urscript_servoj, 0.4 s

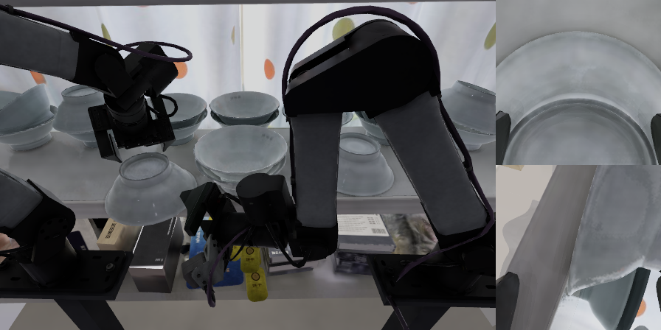R joints 80 127 30 81 6 -95, 130 110 19, 27 92 -29, -4 31 95, 86. L joints -35 67 39 -38 -38 -54, 242 242 95, 62 32 -72, 46 -89 0, 87. Camera -241 -10 408, 81 3 -59, 3 -100 -1
servoj([1.3956, 2.2240, 0.5162, 1.4143, 0.1057, -1.6605]) # right
rq_move(3) # right
servoj([-0.6105, 1.1754, 0.6894, -0.6556, -0.6651, -0.9393]) # left
rq_move(0) # left

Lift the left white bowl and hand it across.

servoj([1.3755, 2.2461, 0.5434, 1.4221, 0.0576, -1.6609]) # right
rq_move(0) # right
servoj([-0.5893, 1.1562, 0.7280, -0.6981, -0.6847, -0.9116]) # left
rq_move(1) # left
